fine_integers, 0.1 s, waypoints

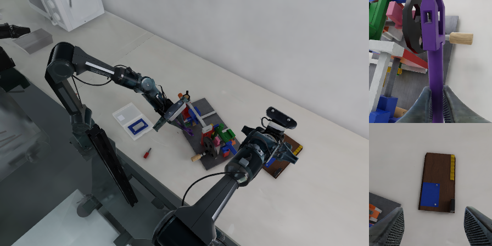R 311 -300 272, 68 -1 -74, 1 -100 2, 59. L 244 13 133, 21 -60 -77, -95 8 -32, 11. Camera -153 -356 907, 44 39 -81, 67 -75 0
31109,-29980,27183,29129,322,11358,5889,24406,1263,13288,17543,-21157,9279,1146

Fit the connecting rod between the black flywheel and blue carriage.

31093,-30061,27169,29119,294,11302,5982,25454,-411,12939,17245,-21357,9108,0
